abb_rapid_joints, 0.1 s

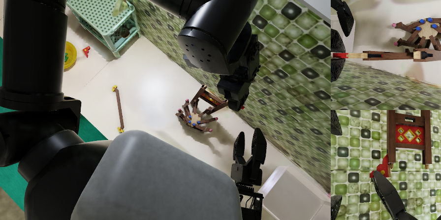R joints 0 -90 59 -159 41 46 -23, 357 -138 305, 86 50 -9, 8 4 100, 92. L joints 63 150 81 -109 -77 -56 6, 384 -67 324, 6 -49 -87, 99 13 0, 7. Camera 160 37 851, 11 10 -99, 67 -74 0
T_ROB_R: MoveAbsJ [0.4,-89.9,58.9,-158.6,41.0,45.7,-23.1], vmax, fine, tool0;
T_ROB_R: g_MoveTo 91.7;
T_ROB_L: MoveAbsJ [63.2,150.3,81.3,-109.3,-76.7,-56.2,6.1], vmax, fine, tool0;
T_ROB_L: g_MoveTo 7.5;

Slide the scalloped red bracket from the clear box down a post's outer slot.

T_ROB_R: g_MoveTo 92.0;
T_ROB_L: MoveAbsJ [63.6,150.1,81.1,-109.5,-77.0,-56.0,5.9], vmax, fine, tool0;
T_ROB_L: g_MoveTo 0.0;
